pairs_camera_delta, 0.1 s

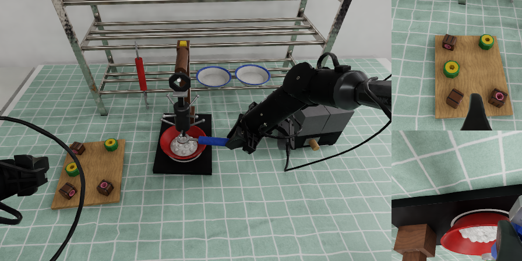R 88 25 589, -52 49 70, -24 70 -67, 20. L -266 54 384, -1 -12 99, 100 -7 0, 46. Camera 528, -1 -69 -72

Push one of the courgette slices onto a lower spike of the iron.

R: position x=+2 y=-8 z=-8 rotation rx=+0.0 ry=-0.1 rz=+0.5 grip=-20 | L: position x=-5 y=-7 z=+14 rotation rx=-5.5 ry=+0.3 rz=-8.9 grip=+2
